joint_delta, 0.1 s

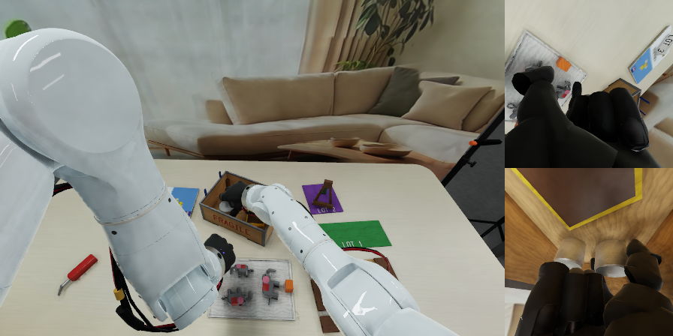R joints -51 -93 54 -41 -85 -21 9, 569 68 26, -14 39 -91, -94 -33 1, 60, tips -23 -116 201, -20 -188 197, -20 -127 109, -5 -129 101, 11 -125 93. L joints -25 -100 71 -123 -61 41 39, 319 93 89, -17 9 -98, 98 -2 -17, 36, tips -28 113 191, -29 158 187, -33 122 110, -15 126 104, -3 128 97. Camera 82 -11 704, 72 1 -70, 0 -100 -1

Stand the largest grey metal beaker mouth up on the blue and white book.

R500499499499499501500503t501499500i501501500m500500500r500500500l500500500 L500500500500500500500503t500500500m500500500
